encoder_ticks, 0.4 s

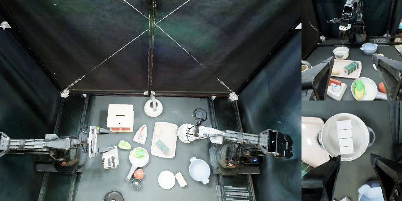R joints -18 -20 44 -16 63 90, 116 -259 129, 26 -3 -97, -17 -99 -1, 49. L joints 7 -53 74 5 -22 -4, 32 179 277, 8 -100 1, -100 -8 -1, 68. Camera -216 9 1257, 43 -1 -90, 1 -100 2
1846,1816,2554,1864,2770,3073,49,2130,1449,2895,2103,1795,2007,68

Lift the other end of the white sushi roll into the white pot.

1867,1781,2555,1873,2816,3068,49,2130,1449,2895,2103,1795,2007,68
